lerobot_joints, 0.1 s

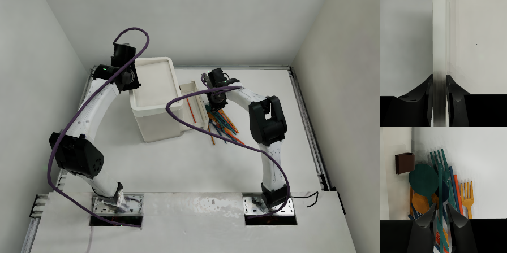R joints 24 126 97 -37 1 1, 448 -107 42, 37 15 -92, 38 -92 1, 11. L joints -14 94 96 -50 -20 -20, 415 254 262, 69 18 -70, 25 -97 0, 15. Camera -175 12 950, 50 0 -87, 1 -100 0
{"right_j1.pos": 24.2, "right_j2.pos": 125.7, "right_j3.pos": 97.4, "right_j4.pos": -36.8, "right_j5.pos": 0.5, "right_j6.pos": 1.3, "right_grip.pos": 12, "left_j1.pos": -13.9, "left_j2.pos": 93.7, "left_j3.pos": 96.2, "left_j4.pos": -50.5, "left_j5.pos": -20.0, "left_j6.pos": -19.8, "left_grip.pos": 17}

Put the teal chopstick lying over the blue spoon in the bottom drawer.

{"right_j1.pos": 24.3, "right_j2.pos": 126.9, "right_j3.pos": 96.6, "right_j4.pos": -35.3, "right_j5.pos": 0.9, "right_j6.pos": 1.6, "right_grip.pos": 11, "left_j1.pos": -13.6, "left_j2.pos": 94.7, "left_j3.pos": 96.3, "left_j4.pos": -50.9, "left_j5.pos": -19.9, "left_j6.pos": -20.4, "left_grip.pos": 0}
